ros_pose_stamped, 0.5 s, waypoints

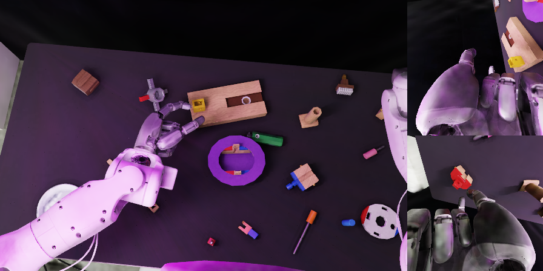R 614 -404 91, -13 -27 -96, -87 50 -2, 14, tips -43 -83 196, -40 -104 195, -24 -78 97, -4 -79 90, 16 -86 80. L 489 101 166, 48 -85 -23, 58 50 -64, 59, tips -51 67 197, -50 137 198, -24 82 99, -5 83 92, 16 87 82. Camera 238 50 953, 26 3 -97, 11 -99 0
right_pose: {position: {x: 0.6144, y: -0.4041, z: 0.0911}, orientation: {x: 0.493, y: -0.857, z: 0.083, w: 0.125}}
right_gripper: {position: 0.0143}
right_thumb: {thumb_x: -0.0430, thumb_y: -0.0835, thumb_z: 0.1959}
right_index: {index_x: -0.0403, index_y: -0.1039, index_z: 0.1953}
right_middle: {middle_x: -0.0245, middle_y: -0.0781, middle_z: 0.0967}
right_ring: {ring_x: -0.0035, ring_y: -0.0793, ring_z: 0.0903}
right_little: {little_x: 0.0157, little_y: -0.0860, little_z: 0.0800}
left_pose: {position: {x: 0.4889, y: 0.1009, z: 0.1659}, orientation: {x: 0.131, y: 0.772, z: -0.484, w: 0.391}}
left_gripper: {position: 0.0591}
left_thumb: {thumb_x: -0.0506, thumb_y: 0.0667, thumb_z: 0.1974}
left_index: {index_x: -0.0498, index_y: 0.1374, index_z: 0.1976}
left_middle: {middle_x: -0.0244, middle_y: 0.0817, middle_z: 0.0990}
left_ring: {ring_x: -0.0046, ring_y: 0.0828, ring_z: 0.0923}
left_little: {little_x: 0.0157, little_y: 0.0872, little_z: 0.0818}

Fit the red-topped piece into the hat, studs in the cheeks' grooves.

right_pose: {position: {x: 0.6056, y: -0.4243, z: 0.0901}, orientation: {x: 0.470, y: -0.865, z: 0.083, w: 0.155}}
right_gripper: {position: 0.0170}
right_thumb: {thumb_x: -0.0426, thumb_y: -0.0840, thumb_z: 0.1956}
right_index: {index_x: -0.0401, index_y: -0.1035, index_z: 0.1950}
left_pose: {position: {x: 0.4888, y: 0.1009, z: 0.1661}, orientation: {x: 0.131, y: 0.772, z: -0.483, w: 0.391}}
left_gripper: {position: 0.0612}
left_thumb: {thumb_x: -0.0505, thumb_y: 0.0669, thumb_z: 0.1974}
left_index: {index_x: -0.0496, index_y: 0.1369, index_z: 0.1976}
